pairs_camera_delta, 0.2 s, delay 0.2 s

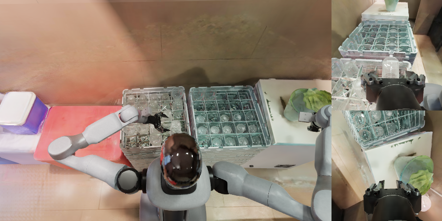R 755 70 977, 41 14 90, 20 -98 6, 37. L 20 85 1184, 74 22 64, 13 88 -46, 90. Camera 1942, -1 -47 -88

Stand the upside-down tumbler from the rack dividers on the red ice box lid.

R: position x=+0 y=+0 z=+0 rotation rx=+0.0 ry=+0.0 rz=+0.0 grip=+1 | L: position x=+37 y=+13 z=+31 rotation rx=-0.3 ry=+0.1 rz=+0.2 grip=-1
